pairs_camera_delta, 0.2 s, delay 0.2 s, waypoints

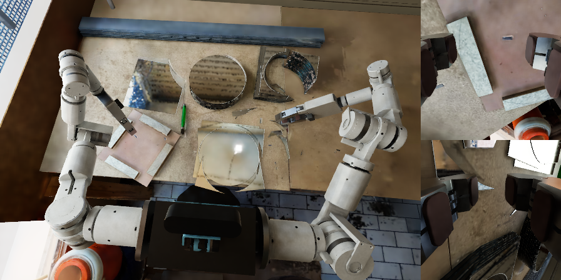R 371 -105 1149, -74 22 63, -67 -25 -70, 51. L -420 -77 1070, 1 37 93, 67 69 -28, 102. Camera 1088, 1 -31 -95

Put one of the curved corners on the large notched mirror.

R: position x=+11 y=+3 z=+1 rotation rx=-0.1 ry=+0.6 rz=-0.3 grip=-1 | L: position x=+0 y=+0 z=+0
